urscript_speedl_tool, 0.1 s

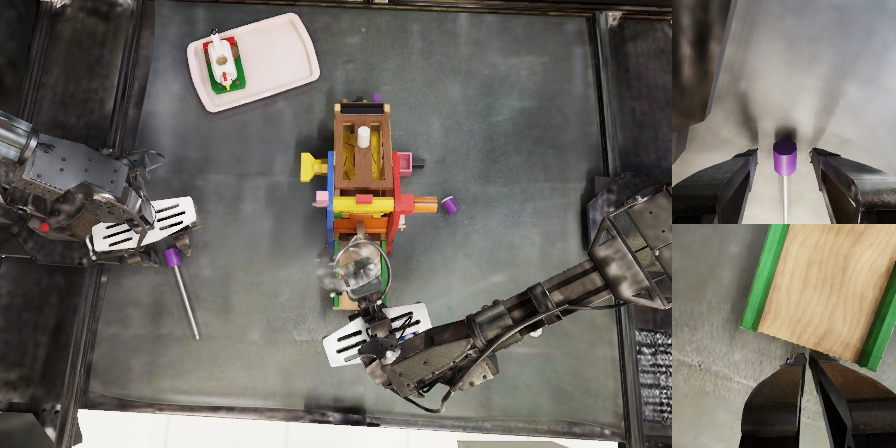R 39 831 68, -15 91 37, 95 3 32, 0. L -273 845 166, 8 98 -18, 94 -2 33, 45. Camera 863, 0 97 25, 100 0 0

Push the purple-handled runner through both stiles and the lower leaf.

speedl(in_tool([0.002, -0.002, -0.003, 0.02, 0.00, 0.00]), a=5) # right
rq_move(255) # right
speedl(in_tool([-0.002, 0.003, -0.002, 0.00, 0.00, 0.00]), a=5) # left
rq_move(70) # left
